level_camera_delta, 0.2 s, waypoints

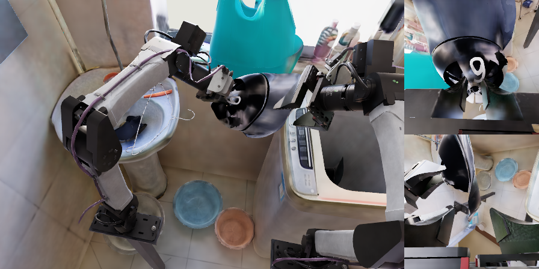R 215 488 428, -52 65 56, 74 67 -9, 77. L 74 528 521, 85 51 -13, -42 50 -76, 28. Camera 1288, 0 80 59, 100 0 0

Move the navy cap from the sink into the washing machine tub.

R502502514502503498459 L500500500500500501472
